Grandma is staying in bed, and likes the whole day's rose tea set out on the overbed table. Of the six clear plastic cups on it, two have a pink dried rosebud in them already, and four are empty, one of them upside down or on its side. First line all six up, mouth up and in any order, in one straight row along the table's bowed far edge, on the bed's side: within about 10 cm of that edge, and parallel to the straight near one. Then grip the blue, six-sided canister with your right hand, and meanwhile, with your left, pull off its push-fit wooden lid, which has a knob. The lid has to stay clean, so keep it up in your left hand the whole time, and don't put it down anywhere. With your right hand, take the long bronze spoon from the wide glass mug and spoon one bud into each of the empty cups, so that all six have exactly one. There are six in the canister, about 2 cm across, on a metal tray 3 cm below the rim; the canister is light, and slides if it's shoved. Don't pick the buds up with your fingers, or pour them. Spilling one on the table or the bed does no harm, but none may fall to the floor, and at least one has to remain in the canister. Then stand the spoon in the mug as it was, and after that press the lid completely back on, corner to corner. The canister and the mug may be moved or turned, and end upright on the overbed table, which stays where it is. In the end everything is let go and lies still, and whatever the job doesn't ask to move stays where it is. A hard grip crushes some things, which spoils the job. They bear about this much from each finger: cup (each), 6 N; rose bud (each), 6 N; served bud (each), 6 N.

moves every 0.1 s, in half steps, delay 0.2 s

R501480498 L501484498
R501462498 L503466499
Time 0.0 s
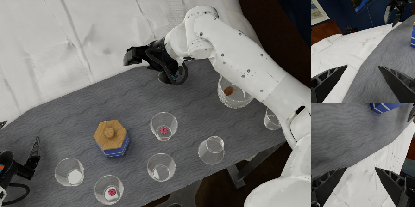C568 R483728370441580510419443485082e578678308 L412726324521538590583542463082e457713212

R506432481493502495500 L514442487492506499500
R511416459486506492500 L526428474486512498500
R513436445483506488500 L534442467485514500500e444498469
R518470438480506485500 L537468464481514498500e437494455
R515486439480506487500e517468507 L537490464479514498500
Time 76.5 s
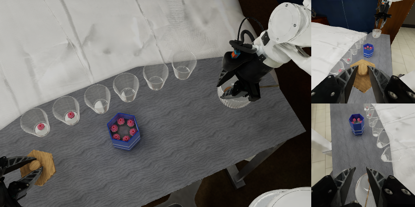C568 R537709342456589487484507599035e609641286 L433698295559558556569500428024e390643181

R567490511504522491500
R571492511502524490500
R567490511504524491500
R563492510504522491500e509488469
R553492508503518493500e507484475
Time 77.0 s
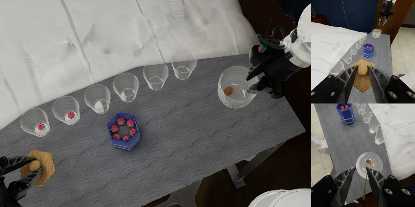C568 R554707345462593498504504600035e612642277 L433698295559558556569500428024e390643181

R548500501499514493500
R540500502499512493500
R533500503500510496500
R519500502501506498500
R517500501501506498500
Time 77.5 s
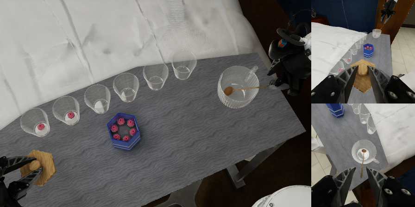C568 R565705347468595504517502598035e613640272 L433698295559558556569500428024e390643181

R517500501502506496500
R519498502502506496500
R516498503
R516500503499506497500e501484498
R517500501499506497500e500482496
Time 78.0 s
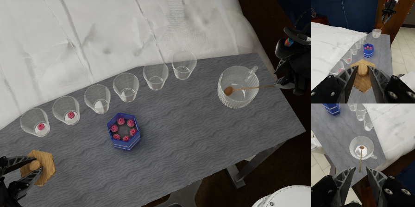C568 R569705347470595507522500598035e614640270 L433698295559558556569500428024e390643181

R515504496
R510504498
R504502500
hold
hold
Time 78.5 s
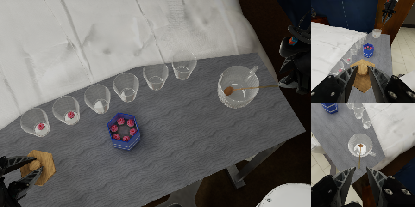C568 R571705348471595507524500597035e614638270 L433698295559558556569500428024e390643181

R496514498501504498500
R489526500499506497500
R481544494497504497500
R476556496497504497500
R480552496
R486542498
R494522499500498500466
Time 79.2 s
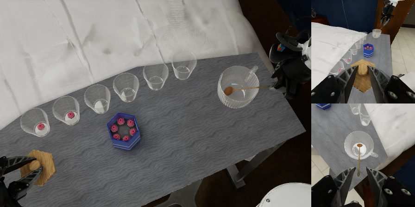C568 R568714348474596508529500596035e614638271 L433698295559558556569500428024e390643181

R497508497500498500466
R499502497500500500480
R501502498500500500494
R501502498498500499494
R501502498498500499494
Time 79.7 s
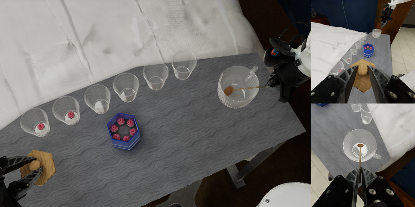C568 R567717348474596508528500596007e613639273 L433698295559558556569500428024e390643181

R501484498
R501466498
R498432504
R498406504
R484394506504494502494
R472396505504490502494
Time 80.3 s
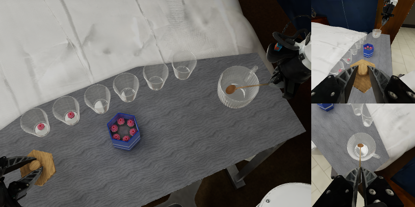C568 R567709347474596506528502596007e613638273 L433698295559558556569500428024e390643181

R447438501504480500494e493488527
R429476498504472500494e490490537
R430502490498472499494
R431500492498472499494
R429498493500470500494
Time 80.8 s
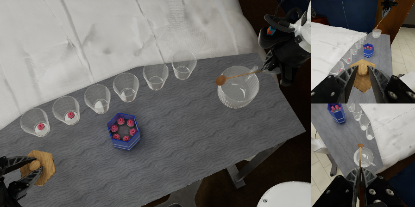C568 R556693347473596504514500599007e612637277 L433698295559558556569500428024e390643181

R431500492499472502494
R431500494500472500494
R428498495500470500494
R433498493500472500494
R433498495502474501494
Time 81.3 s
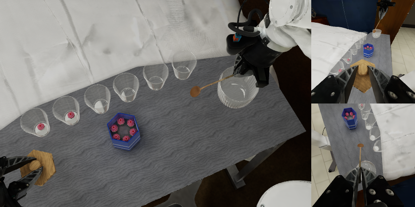C568 R540693345473596497490501599007e608639289 L433698295559558556569500428024e390643181

R428498495502470501494
R435496494500472500494
R434496496499474502494
R428498495501470503494
R433498493502472501494
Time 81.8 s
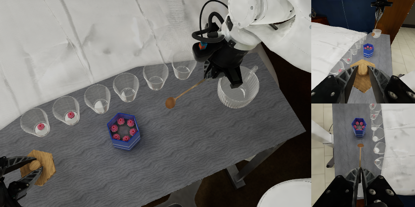C568 R524693343475596490467501594007e600641301 L433698295559558556569500428024e390643181

R433496493500474500494
R430496496500472500494
R433496495500474500494
R438496493500476500494
R446496494500478500494
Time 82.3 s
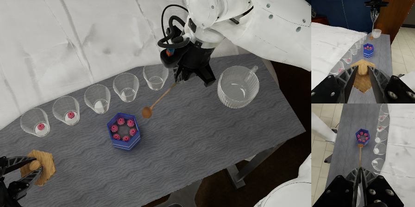C568 R507693342477596485445500584007e589641313 L433698295559558556569500428024e390643181

R452496495500480500494e460472526
R460498496500484500494e468468519
R471494501503488499494
R476494500502492501494
R478496499502492501494
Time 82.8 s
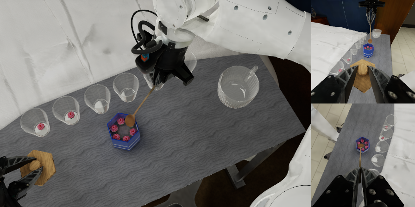C568 R496693340480596481432501573007e579636319 L433698295559558556569500428024e390643181

R483498499500494500494e484472506
R485498500500494500494e485466504
R488494503
R486496503502496501494
R487498501500494500494
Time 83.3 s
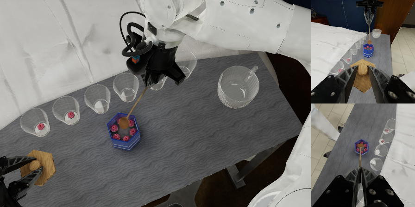C568 R492693339481596480428501569007e575632321 L433698295559558556569500428024e390643181

R491498501e491480501
Re496480498
R500496504
R499496502
hold
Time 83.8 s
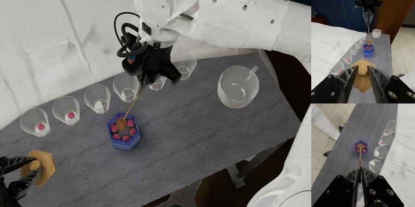C568 R490693339482596479426501567007e573629322 L433698295559558556569500428024e390643181

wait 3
R503512497500508500494
R507524494500514500494
R516542489496518498494
R516550487496520500494
R513550490496512498494e514504493
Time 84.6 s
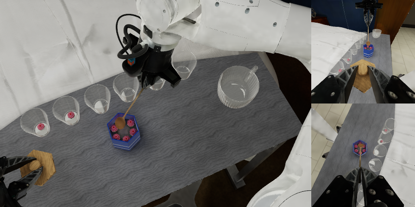C568 R490696339480596481431500572007e574630321 L433698295559558556569500428024e390643181

R509546493e503500497
R504536500
R501532498
R497526492497500503494
R494518489492500508494
